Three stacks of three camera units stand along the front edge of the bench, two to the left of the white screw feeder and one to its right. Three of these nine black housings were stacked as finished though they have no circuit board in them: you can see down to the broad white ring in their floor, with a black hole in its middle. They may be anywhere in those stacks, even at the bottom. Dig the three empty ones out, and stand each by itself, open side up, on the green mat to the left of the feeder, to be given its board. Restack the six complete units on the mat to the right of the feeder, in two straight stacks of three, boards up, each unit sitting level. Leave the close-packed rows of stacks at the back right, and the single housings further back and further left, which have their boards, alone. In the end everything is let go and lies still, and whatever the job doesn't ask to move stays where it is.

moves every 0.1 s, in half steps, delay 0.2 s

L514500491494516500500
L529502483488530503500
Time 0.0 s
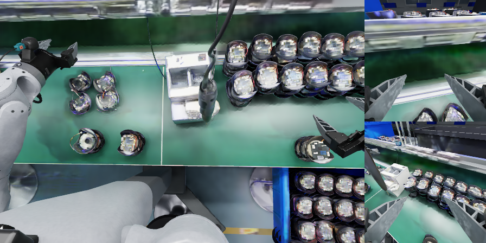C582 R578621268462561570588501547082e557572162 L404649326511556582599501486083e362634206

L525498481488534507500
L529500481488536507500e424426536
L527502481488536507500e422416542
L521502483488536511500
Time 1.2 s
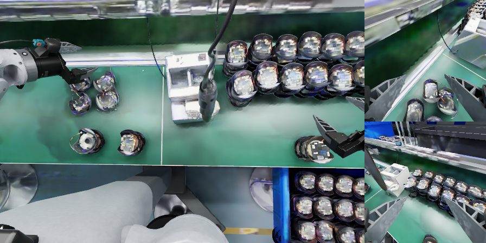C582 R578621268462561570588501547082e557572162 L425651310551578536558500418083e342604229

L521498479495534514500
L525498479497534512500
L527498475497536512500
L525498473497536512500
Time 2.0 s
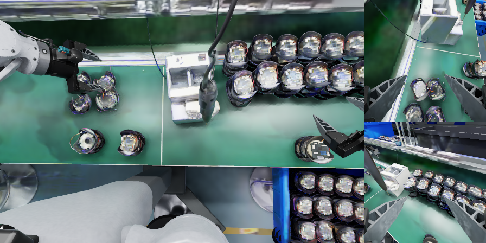C582 R578621268462561570588501547082e557572162 L435651299550586506512500401083e345596243

L520500467502538500500
L520502465502538500500
L522502465500538500500
L522502465500538502500
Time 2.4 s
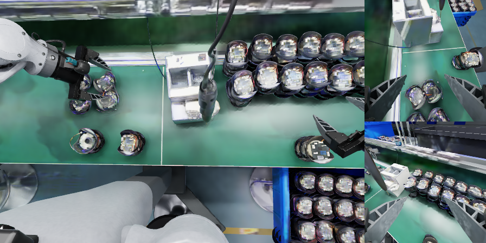C582 R578621268462561570588501547082e557572162 L440651290549586490480500402083e348594249

L520500465500538502500
L520500465500540500500
L520502467500538500500
L520502465500538500500
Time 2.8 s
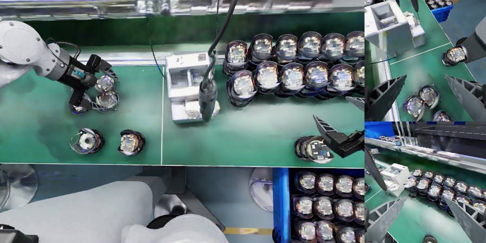C582 R578621268462561570588501547082e557572162 L444652282544587477453500412083e352593254

L518502463500540500500
L518502463500538500500e526480531
L516502461500538500500e526474531
L512502463502540500500
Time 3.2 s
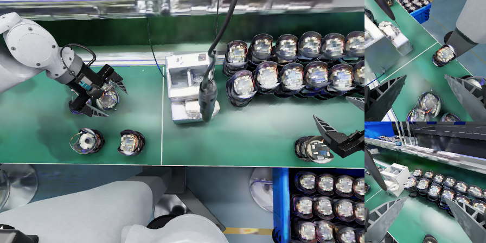C582 R578621268462561570588501547082e557572162 L447652275538586466433500426083e357593258

L510502461500540500500
L510504461500538502500
L508504460502538502500e529470529
L508502458500540500500e529460529
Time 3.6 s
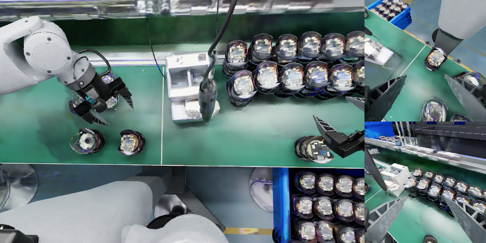C582 R578621268462561570588501547082e557572162 L449653266525586456413500450083e363589264

L502502460502540500500
L502504460500538500500
L501502474500524500500
L501502476500520500500e523462517
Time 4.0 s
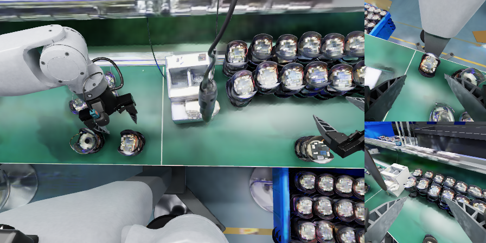C582 R578621268462561570588501547082e557572162 L450653258514586451403500474083e368584269

L499502474500524502500e527452521
L497502476502526504500
L499500486502516500500
L499502488500512500500e516468509
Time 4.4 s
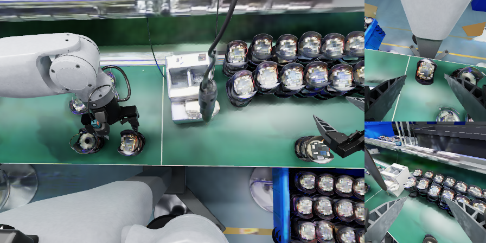C582 R578621268462561570588501547082e557572162 L450654254506586450401500487083e372580271

L497504488500512500500e521460511
L495504488502514502500
L497504484500514500500
L499504484500516500500
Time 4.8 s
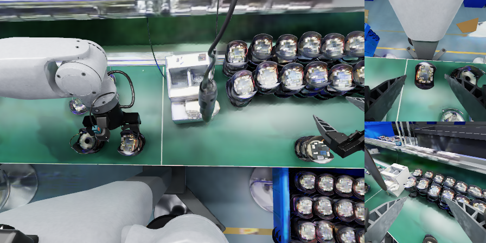C582 R578621268462561570588501547082e557572162 L450654252502587450400500496083e376575273

L499504488500512500500e524468509
L500502492500506500500e518468505
L496500500
hold
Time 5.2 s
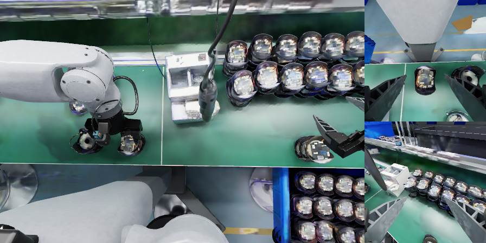C582 R578621268462561570588501547082e557572162 L450655249499587450400500503083e378573274

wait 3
L502520500
L504540498
L504550496
L504548496e522512507
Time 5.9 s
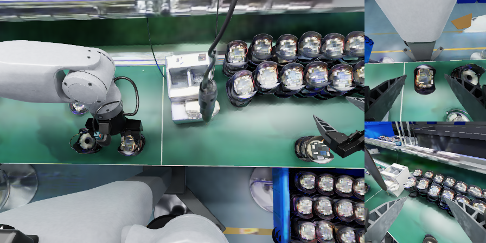C582 R578621268462561570588501547082e557572162 L450659249499587451400500504083e380572275

L502542498e520508507
L496536500
L498528500
L500522498
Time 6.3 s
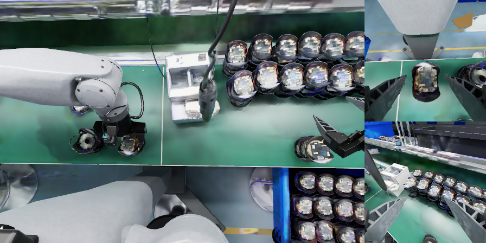C582 R578621268462561570588501547082e557572162 L450667249498587450400500504083e383575276

L500512500500502500460
L500506500500502500460
L500502500500500500460
L500502500500500500460
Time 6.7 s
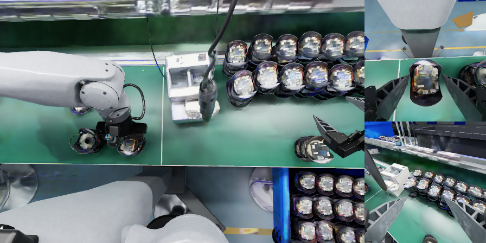C582 R578621268462561570588501547082e557572162 L450670249498587450400500504063e384577276

L500502500500500500460
L500502500500500500460
L500490500
L500480500
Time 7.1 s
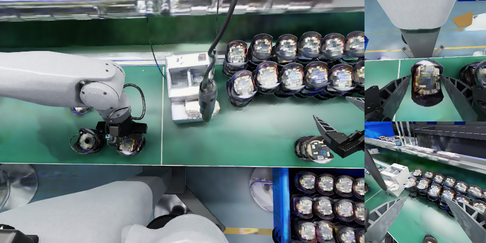C582 R578621268462561570588501547082e557572162 L450669249498587450400500504063e383576276

L500468500
L500464502
L500478502
L500492502
hold
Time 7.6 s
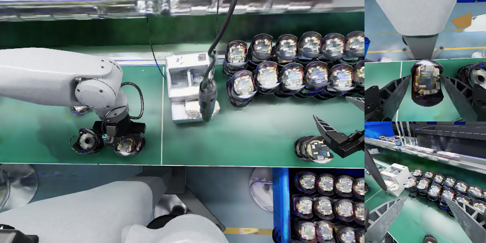C582 R578621268462561570588501547082e557572162 L450664249498587450400500504063e383574276

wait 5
L522498497500484500490
L544498494500468500490
L554500491498464500490
L553502487498462500490
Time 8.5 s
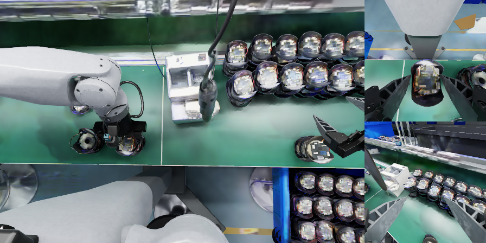C582 R578621268462561570588501547082e557572162 L455664249504587451400500492063e383574276

L556502491500462498490
L556500489500464498490
L555502487498462500490
L555502485498462500490
